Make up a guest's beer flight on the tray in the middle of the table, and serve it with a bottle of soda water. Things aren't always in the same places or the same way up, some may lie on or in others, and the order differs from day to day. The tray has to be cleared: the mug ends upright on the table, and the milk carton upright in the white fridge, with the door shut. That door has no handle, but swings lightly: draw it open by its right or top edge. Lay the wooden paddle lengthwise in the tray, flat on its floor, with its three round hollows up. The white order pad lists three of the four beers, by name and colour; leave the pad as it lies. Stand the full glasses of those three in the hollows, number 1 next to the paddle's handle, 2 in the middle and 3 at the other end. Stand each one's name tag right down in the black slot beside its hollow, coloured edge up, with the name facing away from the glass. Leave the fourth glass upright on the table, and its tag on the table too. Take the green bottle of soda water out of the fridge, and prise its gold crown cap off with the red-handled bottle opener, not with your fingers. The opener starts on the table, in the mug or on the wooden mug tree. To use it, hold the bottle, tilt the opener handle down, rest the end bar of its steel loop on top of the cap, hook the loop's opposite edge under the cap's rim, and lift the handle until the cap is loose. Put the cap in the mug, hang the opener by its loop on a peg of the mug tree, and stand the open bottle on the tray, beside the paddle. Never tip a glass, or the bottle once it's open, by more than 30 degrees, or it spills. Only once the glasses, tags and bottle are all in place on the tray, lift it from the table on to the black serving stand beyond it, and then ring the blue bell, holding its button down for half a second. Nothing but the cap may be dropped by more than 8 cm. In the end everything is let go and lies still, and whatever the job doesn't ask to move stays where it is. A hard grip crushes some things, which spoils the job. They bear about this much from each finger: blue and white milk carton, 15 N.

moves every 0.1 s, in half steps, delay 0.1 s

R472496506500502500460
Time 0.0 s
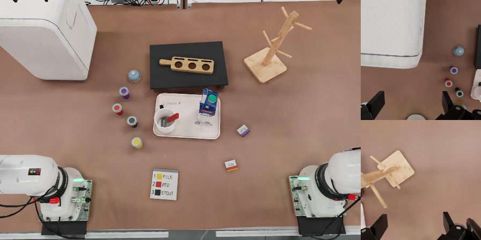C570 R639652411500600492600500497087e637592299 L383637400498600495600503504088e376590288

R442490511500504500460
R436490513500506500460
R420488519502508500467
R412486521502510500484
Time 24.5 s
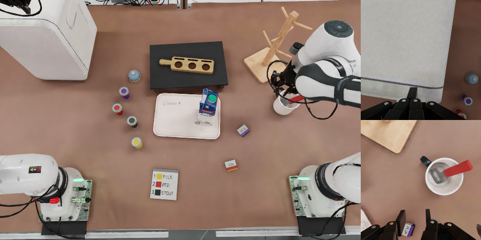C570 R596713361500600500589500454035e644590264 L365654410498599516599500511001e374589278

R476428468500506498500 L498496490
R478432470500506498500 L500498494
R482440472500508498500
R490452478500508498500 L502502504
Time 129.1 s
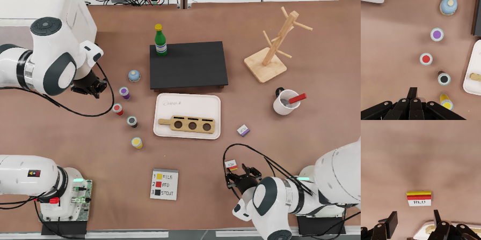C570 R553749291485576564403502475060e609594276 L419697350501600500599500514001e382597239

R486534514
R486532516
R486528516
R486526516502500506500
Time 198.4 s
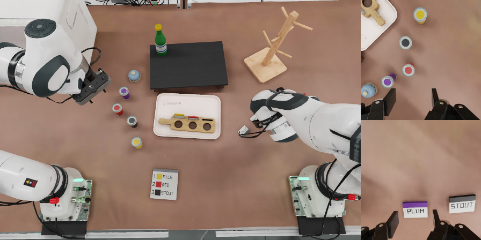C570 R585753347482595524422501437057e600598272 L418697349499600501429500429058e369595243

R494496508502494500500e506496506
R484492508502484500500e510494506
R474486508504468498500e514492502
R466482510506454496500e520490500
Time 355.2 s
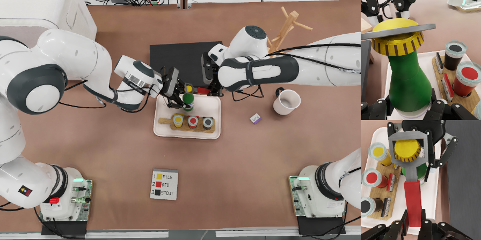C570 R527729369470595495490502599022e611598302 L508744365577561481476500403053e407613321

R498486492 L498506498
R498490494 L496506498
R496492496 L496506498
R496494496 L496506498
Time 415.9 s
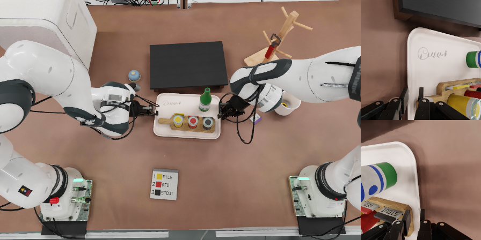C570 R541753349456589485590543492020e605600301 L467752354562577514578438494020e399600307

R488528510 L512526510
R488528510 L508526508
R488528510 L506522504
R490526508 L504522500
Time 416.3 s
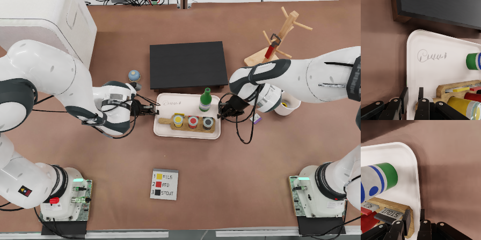C570 R541753349456589485590543492020e604600302 L468753355563577514578438494020e400600307

R494522506 L504522498
R498514504 L504522498
R498504502 L504522498
L504522498
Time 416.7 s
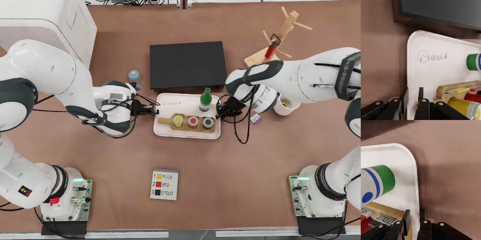C570 R540757350458589486591542494020e601602303 L468753356562577514578438494020e400601308

R502492500 L504522498
R502490498 L504522496
R504492498 L504522496
R504492498 L504522496
R504492498 L504522496
R504492496 L504522496
R502492496 L504522496
R502492496 L504522496
R502492496 L504522496
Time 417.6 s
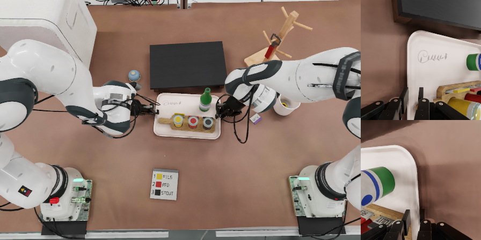C570 R540757351458590486591542494020e600603304 L468753356562577515578438494020e400601308

R504494496 L504522496
R504496496 L504522496
R502498496 L504522496
L504522496
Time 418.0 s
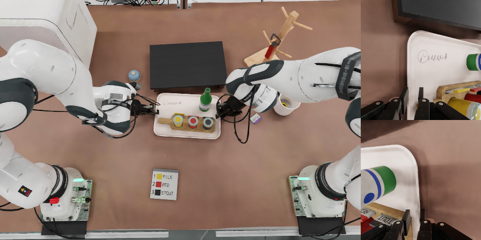C570 R540756350457589486590542494020e601602303 L468753356562577515578438494020e400601308

L504522496
L504522496
R500500500498500500495 L504520496498500502495
R500498500498500500495 L504518496498500502495
R500498500498500500495 L504518496
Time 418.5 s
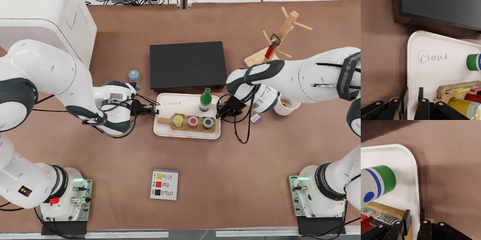C570 R540756350457589486590542494017e601602303 L467753356562577515578438494017e400601308

L508514496
R504482502 L498502494
R510466504 L490488492
R518452506 L480474490
R522438506 L468458488
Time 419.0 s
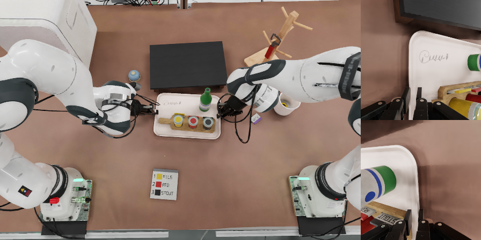C570 R541755351457589486590542495015e603601302 L467753356562577515578438494015e400601308

R524438502 L460448486
R524442500 L454438484
R520460496 L460446482
R514478494 L470456480
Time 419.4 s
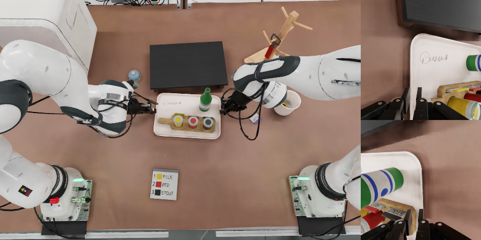C570 R544746353456589487590543495015e610597299 L464749356562577515578438495015e397599305

R508492492 L478468480
R506500494496502496500 L482478480
R504502496496502496500 L482482482
R502502498496502496500 L484484484
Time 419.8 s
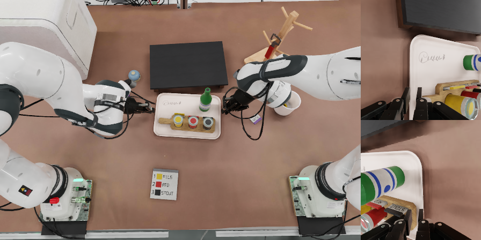C570 R545745352456589487590543495015e612596298 L463747355562577515578438495015e395597302

R502500498 L484482488
L490484492
L494488496
L500494498
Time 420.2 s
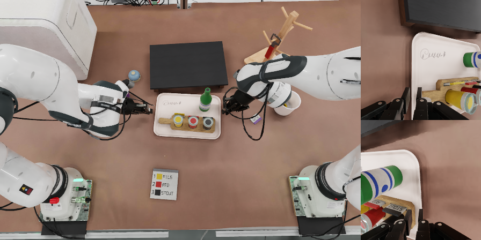C570 R545745352457589486590542493015e612596298 L461745354562577514579438495015e394595299

hold
R496498500 L504504502
R496498500 L504506502
R496498500 L504506502
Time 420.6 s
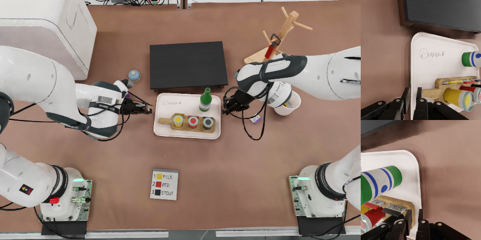C570 R545745352457589485590542493015e612596298 L461744353562577514579438495015e393595298

R496498500 L504506502
L504506502
L504506502
L504506502
L504506502
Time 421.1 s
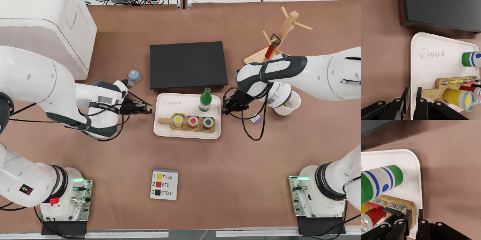C570 R545744352457589485590542494015e612596298 L461745353562577514578438495015e393595298

L504506502
L504506502
L502506504
L502504504
L502502504
hold
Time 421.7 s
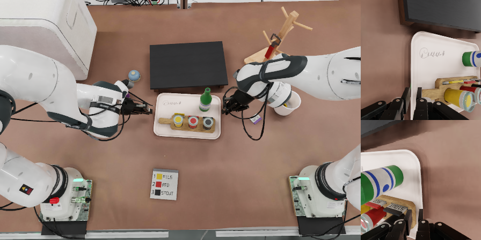C570 R545744352457589486590542494015e612596298 L461745353562577514578438495015e394595299

hold
hold
R496512500500500500505 L504508502500500500505
R492522498500500500505 L510516504500500500505
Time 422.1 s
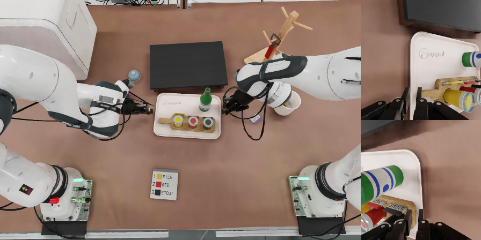C570 R545744352457589486590542494015e612596298 L462745354562577514578438495016e394596300

R488532498500500500505 L516524506500500500505
R484542496 L520530508
R482550498 L524534508
R480556500 L524534508
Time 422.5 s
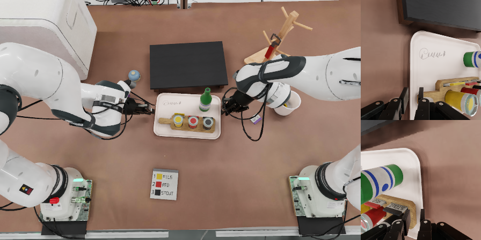C570 R544745351457589485590542493020e611596298 L463748354562577513578438495020e395597302

R484550504 L520526506
R486544506 L516520504
R488538506 L512514504
R490534506 L510510502
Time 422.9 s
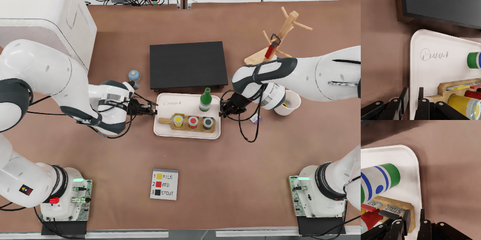C570 R542750350457589484590542492020e607598300 L466752355562578512578438495020e398600307

R490532504 L508508502
R492532504 L508506502
R492532504 L508506502
R492534506 L508508500
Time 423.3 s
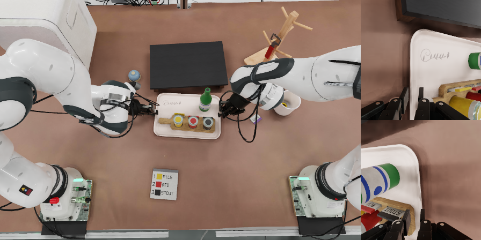C570 R542751350457589484590542492020e606599301 L467753355562577512578438495020e399601308

R492534506 L508508500
R492534506 L510510500
R492534506 L510508500
R492534504 L510508502
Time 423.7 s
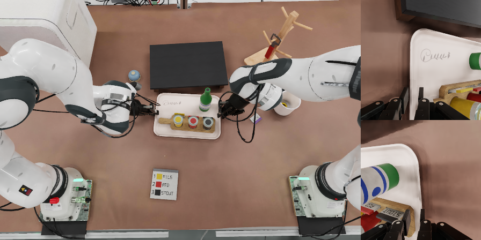C570 R541752350457589484590542492020e605600301 L467754355562577512578438495020e400601309

R492534504 L508508502
R494532506 L506506500
R496530506 L504504500
R496528508 L504502500
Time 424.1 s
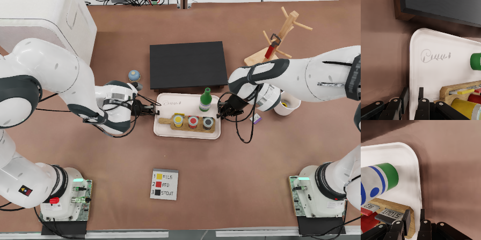C570 R540753350457589484590542492020e604600302 L468756356562578512578438495020e401602310

R498526506 L504500500
R498524506 L504500500
R498524506 L504500498
R498522506
